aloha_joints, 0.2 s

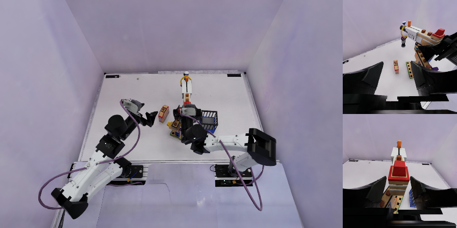R joints 71 84 44 64 72 -26, 266 -40 280, 99 -3 12, -4 -100 7, 74. L joints -34 35 39 -4 0 0, 238 147 309, 83 -56 0, -56 -83 0, 81. Camera -178 27 953, 51 1 -86, 0 -100 -2
[-0.587, 0.613, 0.683, -0.072, 0.006, -0.004, 0.99, 1.244, 1.474, 0.772, 1.113, 1.249, -0.455, 0.90]

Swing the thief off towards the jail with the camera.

[-0.587, 0.613, 0.683, -0.072, 0.006, -0.004, 0.99, 1.246, 1.446, 0.827, 1.031, 1.253, -0.439, 0.91]
